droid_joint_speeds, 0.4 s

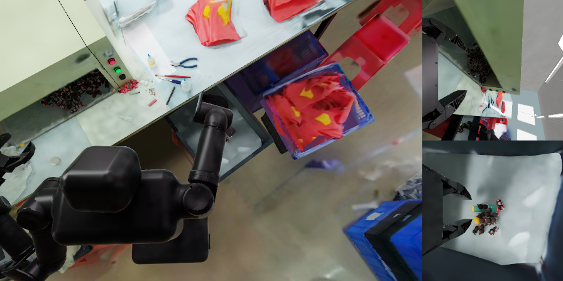R joints 93 -167 -11 -66 62 -14 -9, 406 -293 -252, 0 0 -100, -70 71 0, 55. L joints 42 12 74 -141 39 37 -61, 261 451 196, 89 -34 -29, -36 -93 -1, 94. Camera 2 -260 1117, 24 -1 -97, -2 -100 0

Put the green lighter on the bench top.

[-0.01, 0.00, 0.01, -0.01, -0.01, 0.01, 0.01, 0.43, 0.00, 0.00, 0.00, 0.00, 0.00, 0.00, 0.00, 0.00]
